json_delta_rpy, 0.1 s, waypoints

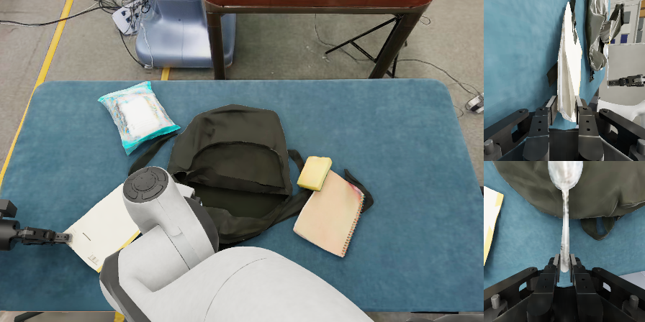R 311 147 98, -18 5 -98, -28 -96 0, 12. L 348 456 50, -2 -91 -40, 1 -40 91, 23. Camera 221 -17 851, 39 1 -92, -1 -100 -1

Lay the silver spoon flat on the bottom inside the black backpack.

{"right": {"position": {"x": 24.4, "y": -11.0, "z": -21.2}, "rotation": {"roll": -0.2, "pitch": -0.5, "yaw": 0.0}, "grip": 0.00}, "left": {"position": {"x": 2.2, "y": -5.6, "z": -1.7}, "rotation": {"roll": 6.6, "pitch": -0.9, "yaw": 0.5}, "grip": 0.62}}
